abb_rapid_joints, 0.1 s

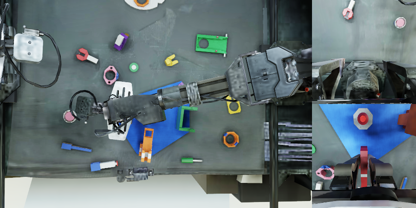R joints 12 40 -28 1 76 20, -121 46 55, -1 0 -100, -99 13 1, 14. L joints -2 -35 31 0 90 -3, -5 290 244, 1 -7 -100, -100 0 -1, 63. Camera -122 0 852, 3 -6 -100, 0 -100 6
T_ROB_R: MoveAbsJ [12.0,40.3,-27.6,0.8,76.0,20.2], vmax, fine, tool0;
T_ROB_R: g_MoveTo 14.1;
T_ROB_L: MoveAbsJ [-2.1,-35.4,31.1,0.1,90.3,-2.9], vmax, fine, tool0;
T_ROB_L: g_MoveTo 63.2;

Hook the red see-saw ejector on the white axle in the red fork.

T_ROB_R: MoveAbsJ [12.0,40.4,-26.8,0.8,75.1,20.3], vmax, fine, tool0;
T_ROB_R: g_MoveTo 0.0;
